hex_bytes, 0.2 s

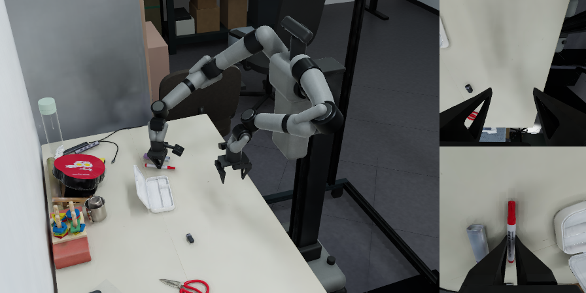R -257 1239 1670, 1 100 1, -19 1 -98, 13. L 48 1110 1415, -2 100 -2, 94 2 33, 75. Camera 1254, 0 56 83, 100 0 0

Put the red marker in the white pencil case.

82783F6F27D67EF878EAA6F264488C7E98007D091A
